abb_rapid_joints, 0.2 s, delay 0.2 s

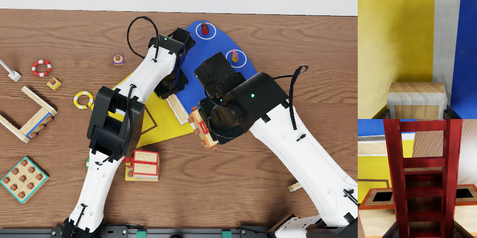R joints 36 92 93 -79 -2 98, 259 -57 224, 17 14 -98, -86 -45 -21, 31. L joints -26 142 121 -69 0 -55, 432 47 21, 0 0 -100, 49 -87 0, 30. Camera 15 40 893, 36 -3 -93, 0 -100 3
T_ROB_R: MoveAbsJ [36.4,91.7,92.8,-78.7,-1.8,97.9], vmax, fine, tool0;
T_ROB_R: g_MoveTo 31.0;
T_ROB_L: MoveAbsJ [-26.2,141.8,120.9,-69.1,0.2,-54.8], vmax, fine, tool0;
T_ROB_L: g_MoveTo 30.5;

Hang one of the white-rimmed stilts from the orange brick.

T_ROB_R: g_MoveTo 19.9;
T_ROB_L: MoveAbsJ [-26.3,138.4,125.0,-73.5,0.1,-54.5], vmax, fine, tool0;
T_ROB_L: g_MoveTo 0.0;
